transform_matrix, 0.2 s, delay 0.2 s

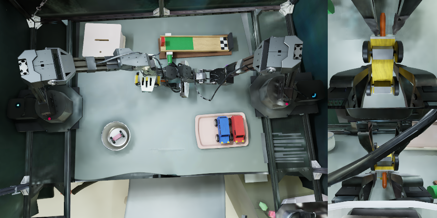R 86 7 43, 9 94 -33, 100 -9 1, 19. L 98 76 41, 0 0 -100, -100 10 0, 36. Camera -213 25 1029, 18 -1 -98, -6 -100 0
right matrix: 0.024 0.996 0.085 0.086 0.328 -0.088 0.940 0.007 0.944 0.005 -0.329 0.043; gripper: 0.019
left matrix: -0.097 -0.995 0.004 0.098 -0.995 0.097 -0.004 0.076 0.003 -0.004 -1.000 0.041; gripper: 0.036

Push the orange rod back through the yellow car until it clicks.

right matrix: 0.030 0.996 0.089 0.081 0.345 -0.094 0.934 -0.032 0.938 0.002 -0.346 0.044
left matrix: -0.101 -0.995 0.004 0.097 -0.995 0.101 -0.004 0.076 0.004 -0.004 -1.000 0.042; gripper: 0.000
